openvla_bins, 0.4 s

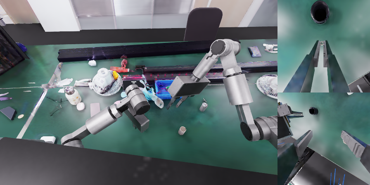R 165 65 631, -31 68 66, 87 -8 49, 55. L -20 184 717, 1 62 79, 62 61 -48, 7. Base. Head 8 52. Camera 740, 0 -62 -79

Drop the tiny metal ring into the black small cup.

128 128 128 128 128 128 156 146 121 133 127 132 131 0 128 128 128 128 128
